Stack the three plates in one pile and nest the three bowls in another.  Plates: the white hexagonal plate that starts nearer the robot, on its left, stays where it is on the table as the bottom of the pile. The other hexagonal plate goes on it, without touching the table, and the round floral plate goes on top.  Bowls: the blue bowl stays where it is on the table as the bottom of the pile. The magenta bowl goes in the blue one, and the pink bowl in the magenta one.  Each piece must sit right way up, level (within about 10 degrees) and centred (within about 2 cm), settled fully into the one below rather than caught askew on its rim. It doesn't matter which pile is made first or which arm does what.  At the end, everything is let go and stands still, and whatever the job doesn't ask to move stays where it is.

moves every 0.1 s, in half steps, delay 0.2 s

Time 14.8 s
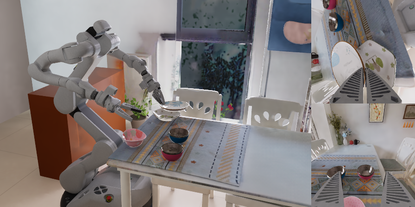C520 R475659636589535469467500405119e328612708 L512688759550575457443566549005e415593853

L470522534
L485512518
L495506508
hold
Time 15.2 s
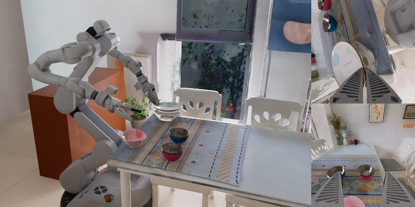C520 R475659636589535469467500405119e328612708 L504693767549576458442565549005e404587852

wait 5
L493516498507500502495
L487530494512500504495
L495526491508500504495
L504520494
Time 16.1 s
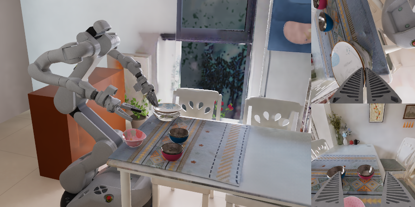C520 R475659636589535469467500405119e328612708 L502696768548578460441562551005e405587852

L503508503502500499518
L503496503501500497518
L503494501499500498514
hold
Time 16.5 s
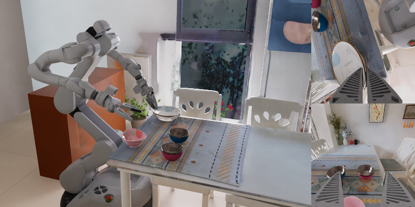C520 R475659636589535469467500405119e328612708 L501699767548579462441561553014e407590853

hold
hold
hold
R526516495498490507476 L489490510
R549530488496480512476 L479480518
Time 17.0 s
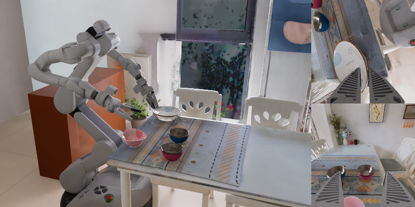C520 R475659636589535469467500405119e329614707 L502699767548579462441562552021e406589853

R577534485491462522460 L468474518
R590542484488450530467 L466474519
R598538481486444533460 L464462519
R594532476484442533471 L463448522
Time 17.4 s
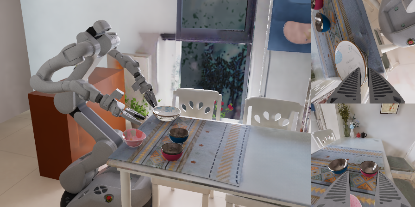C520 R484668635587546485487494401066e337632688 L498694770549579462441562552021e401582852

R589532470484444531483 L468458518
R585534465481448530500 L474470511
R574538469484458525500 L487484505
R566532465487468517500 L494496500
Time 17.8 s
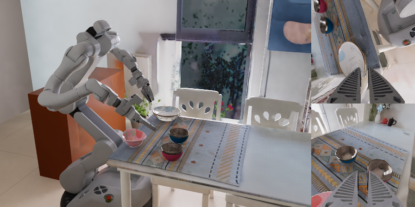C520 R500679633573567515530489405026e363644642 L493685775548579462441561552021e393571849

R548522474492482507500
R534512477494494500500
R514508493
R507498495
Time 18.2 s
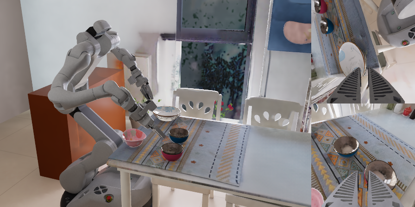C520 R510688630561576523549488414026e379637622 L492684775548579462441561552021e391569848

R503498497
R503498497
R503498497
R503498497
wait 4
R509518501
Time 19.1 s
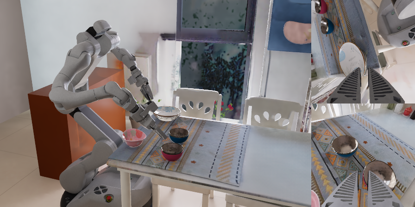C520 R511688629561576523549487414026e381637622 L492684775548579462441561552021e391569848

R515534501
R518540504
R520542503
R518534502
R513524502
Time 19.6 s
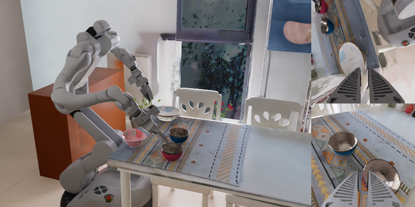C520 R514695629561576523549486414026e382638623 L492684775548579462441561552021e391569848

R507512502502500499474
R503504503502500499474
R501500504500500500494
R501500504
